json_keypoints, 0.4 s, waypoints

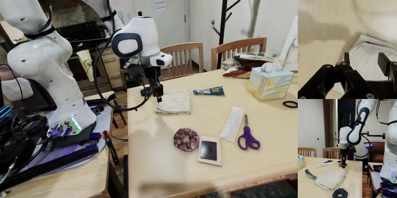R 385 -15 98, 2 0 -100, -14 99 -1, 51. Camera 304 -603 471, 6 84 -53, 97 -17 -17
{"arm": {"points": [382.2, -14.7, 218.4, 389.8, -50.3, 98.6, 379.8, 20.3, 98.2]}}

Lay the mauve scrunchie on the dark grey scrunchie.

{"arm": {"points": [417.1, -173.7, 206.3, 440.6, -200.4, 86.2, 393.4, -146.3, 86.4]}}
